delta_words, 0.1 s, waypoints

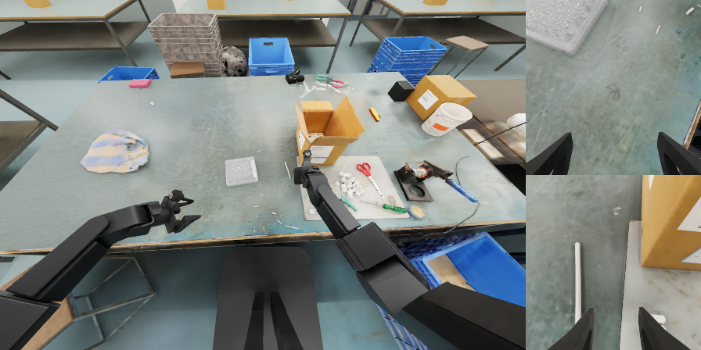R 172 584 359, -7 71 70, 100 1 10, 34. L -251 525 161, 58 71 40, 57 -1 -82, 66. Base. Camera 637, 0 86 50, 100 0 0

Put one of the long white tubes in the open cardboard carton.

R left 13 up 2 tipaway 1 ccw 1 open 2 L down 1 tipaway 0 open 1 B500500499
